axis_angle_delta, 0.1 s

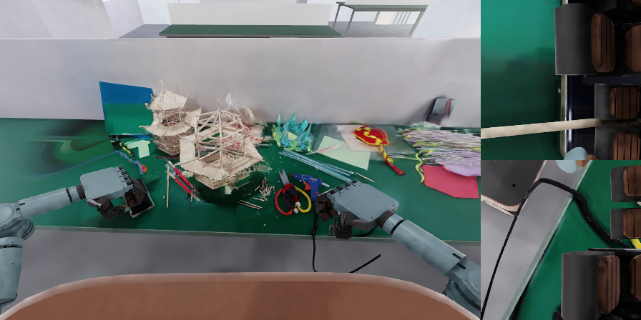R 323 -251 95, -19 3 -98, -98 -1 19, 24, tips -73 -78 104, -73 -110 110, -51 -122 109, -14 -81 62, 5 -92 53. L 416 355 36, -12 8 -99, 86 -49 -15, 6, tips -71 87 95, -66 98 98, -44 110 99, -12 82 61, 8 91 53. Base. Camera 57 -2 596, 72 -1 -70, -1 -100 0

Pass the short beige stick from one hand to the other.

right position: 0.0 0.0 0.0; rotation: -0.49 -0.87 0.00 0.1; gripper: 2.4; thumb: 0.0 0.1 0.1; ring: 0.0 0.0 0.0
left position: -0.5 0.7 -1.2; rotation: 0.74 0.63 0.22 0.1; gripper: 0.6; thumb: 0.0 0.0 0.0; middle: 0.0 0.1 0.0; ring: 0.0 0.0 0.0; little: 0.0 0.0 0.0
base: 0.0 0.0 0.0
